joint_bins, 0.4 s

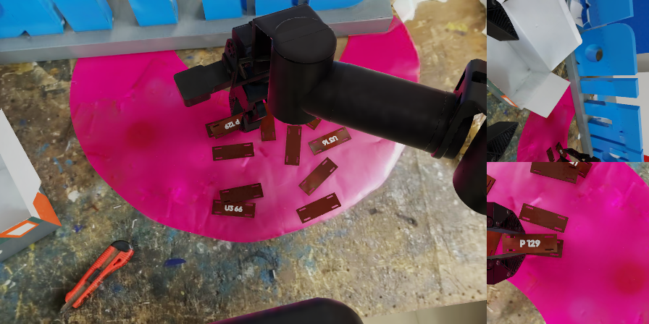R joints -66 -24 79 -86 9 42 75, 479 -38 38, -4 16 -99, 96 27 1, 28. L joints 27 25 76 -151 9 73 -87, 262 446 297, 75 -31 -58, -38 -93 1, 103. Camera 148 -23 850, 29 -1 -96, -14 -99 -4

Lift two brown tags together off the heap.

127 130 129 133 127 126 128 44 128 128 128 128 128 128 128 255
